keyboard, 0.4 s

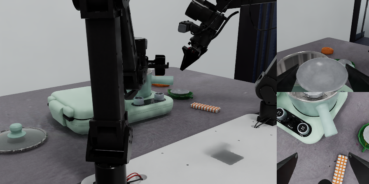R 162 187 1000, -44 87 20, 37 -3 93, 87. L 10 168 942, 12 2 99, 99 0 -12, 78. Camera 361, 0 27 96, 100 0 0

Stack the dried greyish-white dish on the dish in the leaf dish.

R> a59 r55 s26 k3 q9 l7 L> x12
